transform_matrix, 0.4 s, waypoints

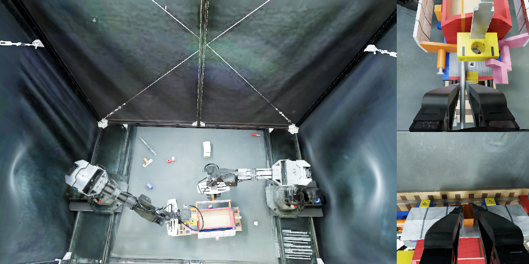R -22 -80 91, -24 -3 -97, 9 -100 1, 12. L -118 61 85, 5 -54 -84, -100 -9 0, 7. Camera -229 15 1235, 45 -1 -89, 2 -100 2
right matrix: 0.967 0.095 -0.238 -0.022 0.091 -0.995 -0.028 -0.080 -0.240 0.005 -0.971 0.091; gripper: 0.012
left matrix: 0.080 -0.996 0.046 -0.118 -0.839 -0.092 -0.537 0.061 0.539 0.004 -0.843 0.085; gripper: 0.007

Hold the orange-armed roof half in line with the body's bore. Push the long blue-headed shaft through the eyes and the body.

right matrix: 0.966 0.094 -0.239 -0.023 0.090 -0.996 -0.027 -0.080 -0.240 0.005 -0.971 0.091; gripper: 0.000
left matrix: 0.080 -0.996 0.048 -0.116 -0.835 -0.094 -0.542 0.049 0.544 0.003 -0.839 0.085; gripper: 0.000
